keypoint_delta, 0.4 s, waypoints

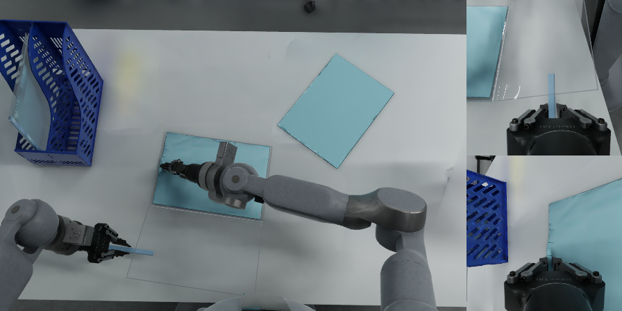R -192 1230 349, -70 64 31, 64 76 -10, 9. L -266 1184 118, 48 88 -6, -13 0 -99, 15. Camera 1249, 0 96 30, 100 0 0

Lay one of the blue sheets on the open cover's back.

R498499501505506500494493501 L500500500502500515498500485
